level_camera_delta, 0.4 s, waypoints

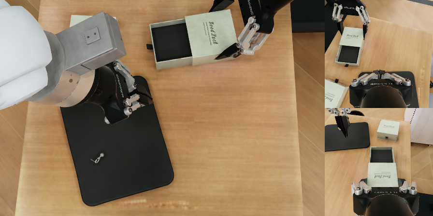R 62 670 323, -56 82 -9, -16 0 99, 78. L -46 626 196, 42 90 12, 27 0 -96, 5. Camera 1160, -4 96 28, 100 4 0

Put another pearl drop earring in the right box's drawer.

R500500500500500500493 L516500573501498501495
